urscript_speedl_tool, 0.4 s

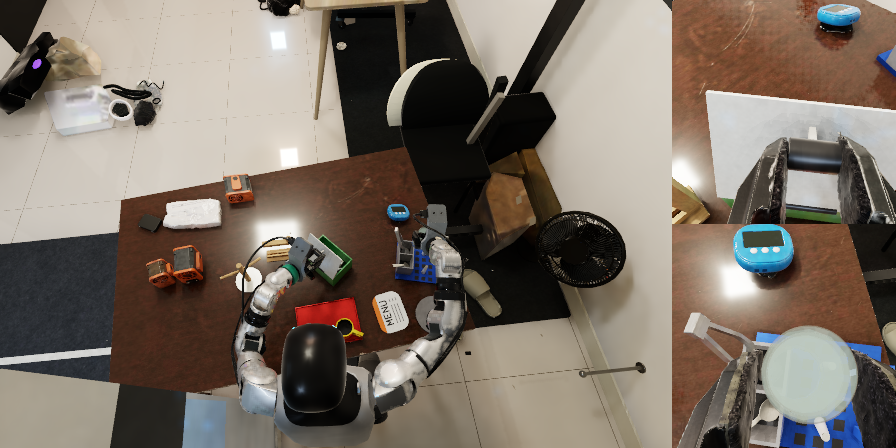R 251 963 457, -4 73 69, 99 10 -6, 45. L -65 983 405, 62 42 67, 73 -1 -68, 28. Camera 1135, -1 89 46, 100 1 0

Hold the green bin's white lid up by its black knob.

speedl(in_tool([0.001, 0.038, 0.021, -0.13, 0.01, 0.00]), a=5) # right
rq_move(156) # right
speedl(in_tool([0.014, 0.002, 0.060, 0.00, 0.00, 0.00]), a=5) # left
rq_move(188) # left
